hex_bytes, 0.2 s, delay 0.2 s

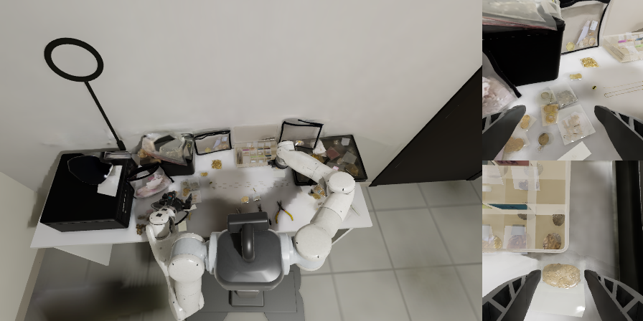R 192 1297 714, -3 97 25, 100 0 9, 53. L -314 1196 509, 17 58 80, 98 -1 -20, 82. Camera 1326, -2 86 51, 100 2 0

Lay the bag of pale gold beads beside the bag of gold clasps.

6236FF76081D8157D07E6800800800800800800000
